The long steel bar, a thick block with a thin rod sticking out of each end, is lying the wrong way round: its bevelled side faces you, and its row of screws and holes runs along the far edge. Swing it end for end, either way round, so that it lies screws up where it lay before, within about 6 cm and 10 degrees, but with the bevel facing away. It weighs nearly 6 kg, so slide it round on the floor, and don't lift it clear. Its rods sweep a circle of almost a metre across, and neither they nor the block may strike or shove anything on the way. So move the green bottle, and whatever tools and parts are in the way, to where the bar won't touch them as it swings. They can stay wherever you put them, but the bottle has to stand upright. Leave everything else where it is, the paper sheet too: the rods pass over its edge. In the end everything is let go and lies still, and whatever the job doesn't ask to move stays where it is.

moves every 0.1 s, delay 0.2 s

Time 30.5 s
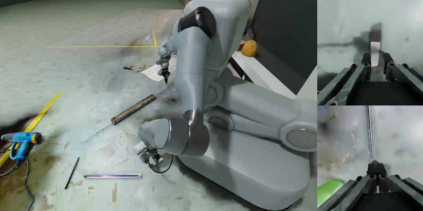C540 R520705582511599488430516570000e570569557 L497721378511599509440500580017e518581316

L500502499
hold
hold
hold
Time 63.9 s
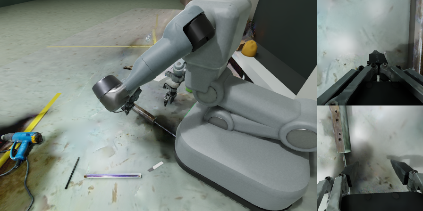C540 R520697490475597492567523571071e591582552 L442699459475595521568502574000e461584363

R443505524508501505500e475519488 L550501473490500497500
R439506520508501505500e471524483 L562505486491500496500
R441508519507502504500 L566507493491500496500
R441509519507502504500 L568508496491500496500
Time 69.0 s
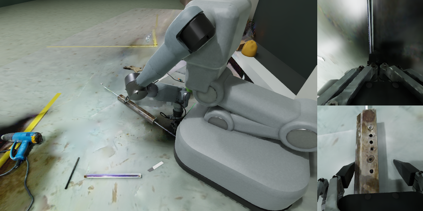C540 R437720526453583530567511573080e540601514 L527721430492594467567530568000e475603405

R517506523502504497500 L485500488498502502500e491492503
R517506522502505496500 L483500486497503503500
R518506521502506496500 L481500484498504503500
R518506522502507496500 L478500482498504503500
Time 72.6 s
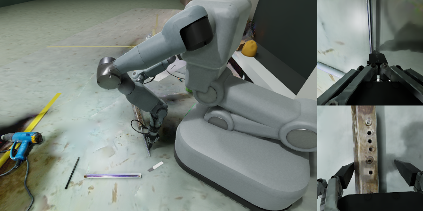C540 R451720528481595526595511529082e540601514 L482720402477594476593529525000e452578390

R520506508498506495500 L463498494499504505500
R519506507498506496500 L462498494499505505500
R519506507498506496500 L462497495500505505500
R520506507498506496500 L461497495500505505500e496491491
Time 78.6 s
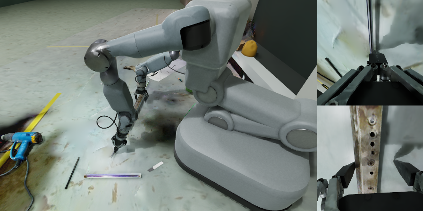C540 R464719523493600499599507485081e548600523 L431721398463592485591534478000e446561395

R518509498 L481494505
R519509498499500497500 L478493505500501503500
R518509498498501496500 L476493506500502504500
R518509497498502496500 L473493507500503504500
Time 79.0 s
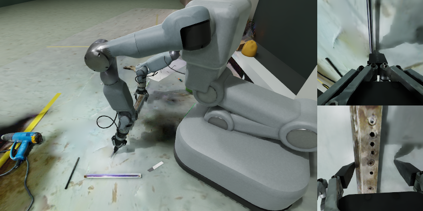C540 R464719523492600499599508485082e548600523 L431721398463592485592533477000e446561396

R518509497498502496500 L470493508500503505500
R519509496498502497500 L467492508500503506500
R519509496497502497500 L466492509501504505500e499495509
R518509496497502497500 L468493509501504504500e499494509
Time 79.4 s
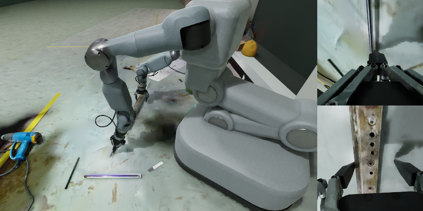C540 R465719523492600497598507483082e549601523 L428721399463592485591533474000e446561397

R517508496497502496500 L466492509500504505500
R517508495497502497500 L466492510500504506500
R517508495497502497500 L467492510501504505500
R517508495497502497500 L469492510501504505500
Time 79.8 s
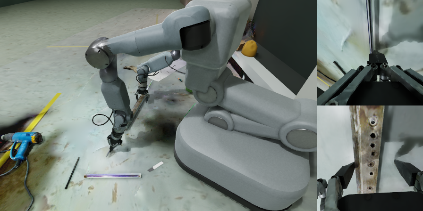C540 R466719522491599494598507479082e550601524 L423721400462591486590533470000e446560400

R517508494498502497500 L467492511501504505500
R517508494497502497500 L467492511500504505500
R516508494497502497500 L467491512501503505500
R516508494497502497500 L467491512501504505500
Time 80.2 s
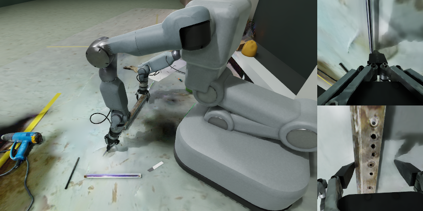C540 R467719522491599492597507476082e552602524 L419721401461591487588533466000e446560401

R516508493497502497500 L468491512501504505500
R516508493497502498500 L468491513501504505500
R516508493497502498500 L468491513501504505500
R516508493498502497500 L468491513501504505500
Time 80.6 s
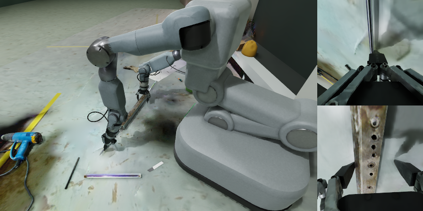C540 R467718521490599489596507473082e554602525 L414720402459591488586534462000e446560403

R515508492498502497500 L469492513501504505500
R515508492498502497500e508508494 L470492513501504505500
R515508492498501497500e508508493 L471492513501504504500
R516507491497501497500 L472493513501504504500
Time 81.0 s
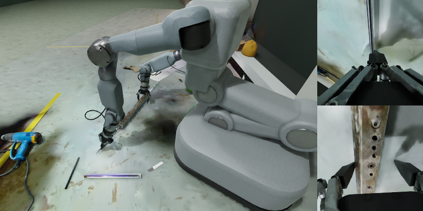C540 R468719521488599488595507469082e555603525 L408720404458590489584535458000e446561404

R516507490498501497500 L471492514501504505500
R515507490498502497500 L472492514501504505500e500500499
R514508490498502497500 L473492513501504504500e500500498
R514507490497501498500 L473492514501503504500
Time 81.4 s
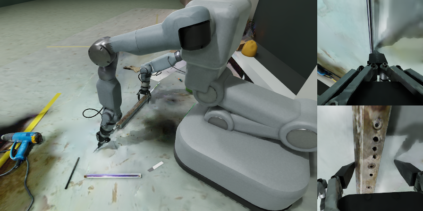C540 R469719520488598487594507466082e558605524 L403720407456589491581535453000e447561405

R514507490497501498500 L472492515501503505500
R514507489498501498500 L472492515501504505500
R513507489498502498500 L473492515501504505500
R513507489498501498500 L473492515501504505500
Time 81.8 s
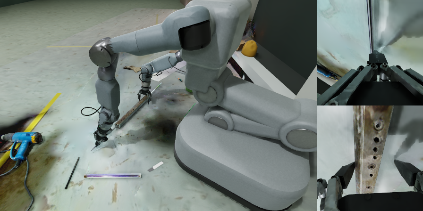C540 R470719519487598486593507464082e559605524 L399720408455589491579535451000e447562406

R512507489497501498500 L473492516501504504500
R512506489497501498500 L474492516501504504500
R512506489498502498500 L473491517501504505500
R513506488498502498500e507508492 L474492516501504505500
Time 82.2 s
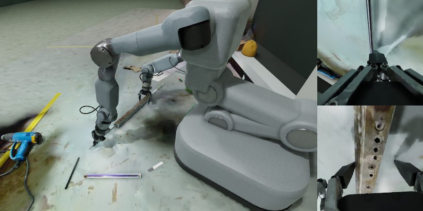C540 R470719518486598485592508461082e561606524 L395720410454588492577536447000e448563407

R512506488497501498500e507508492 L475492516501504504500e500502499
R512506488497501498500 L475492516502504504500e500502498
R511506488498501498500 L475491517502503505500
R511506487498501498500 L475491517501504505500
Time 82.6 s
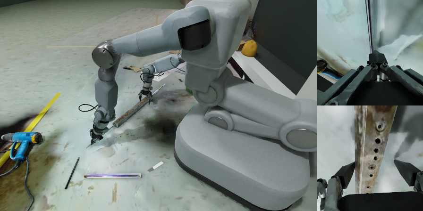C540 R471719517485598485590508458082e564608523 L390720413452588494574536443000e448565408

R511506487497501498500 L476491518501504504500
R511506487497501498500 L476491518502504504500
R511506487497501498500 L475491518502504505500
R500500500500500500500 L500500500500500500500
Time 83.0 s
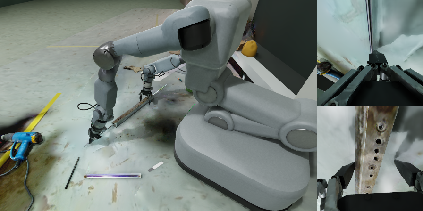C540 R471719517484597484589508455082e565608522 L386720415451587495571537440000e449566409

R500500500 L500500500500500500500
hold
hold
R501501499
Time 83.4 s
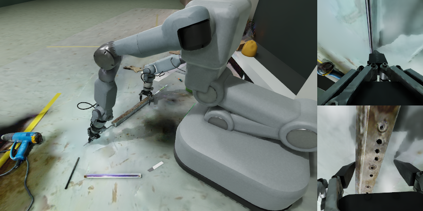C540 R471719516483597484589508455081e565608522 L385720416450587496570537439000e449567409

R501501499
R504502495499500499500 L495497503501501502500
R506503492497500498500 L491495505502502505500
R508504489497500498500 L488493507502502504500
R510505487 L485490508
R511506485 L482489510
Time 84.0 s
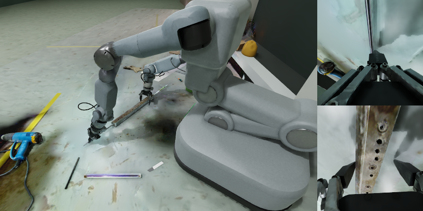C540 R471719516483597484589507455081e565608522 L385720416449586497569539439000e449567409

R512506484 L480488511501501503500
R511506484498500498500 L478488512501502504500
R510506485497501498500 L478489513501503504500
R509505485497501499500 L477490514501503504500e500501497
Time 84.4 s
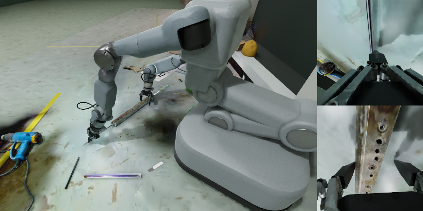C540 R472719516483597484588508454082e566609522 L384720417450586497569538438000e449567409

R509505484497501499500 L476490515501503504500e500502497
R509505484497501499500 L476490516502503504500
R509505484497501499500 L476490516502503505500
R508504484497501499500 L477490516501503505500
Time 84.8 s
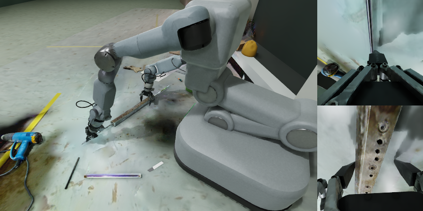C540 R472719515482597484587508452082e568610522 L381719419449586498567538436000e450568408

R508504484497501499500e505506491 L478490517501504504500
R508504485497500499500e504506491 L479490516502504504500
R507504485497500498500 L481491515502503504500
R507504485497500498500 L484491513501502503500
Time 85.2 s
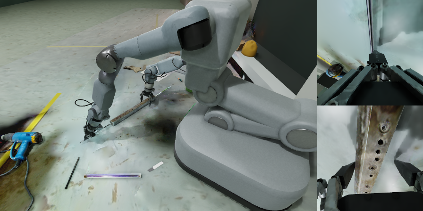C540 R472719514481597484586509449082e569611521 L377719421447585499564539434000e451570409

R507504486497500498500 L485491512501502503500
R501502495497499499500 L496497506502502503500
R495499505497499499500 L507504499502501503500
R496499504 L507503500e499502492
